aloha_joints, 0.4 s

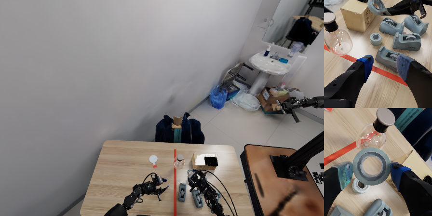R joints 1 33 -19 104 5 21 -26, 348 -104 189, 75 42 -51, 64 -65 40, 48. L joints -7 -57 33 106 -42 -33 8, 264 58 216, 38 -84 -39, -91 -41 0, 32. Camera -69 66 1278, 68 4 -73, 6 -100 -1
[-0.114, -0.998, 0.581, 1.842, -0.732, -0.571, 0.141, 0.34, 0.025, 0.574, -0.325, 1.807, 0.084, 0.362, -0.446, 0.51]

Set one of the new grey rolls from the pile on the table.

[-0.114, -0.998, 0.581, 1.842, -0.732, -0.571, 0.141, 0.33, -0.061, 0.601, -0.396, 1.820, -0.176, 0.220, -0.103, 0.05]
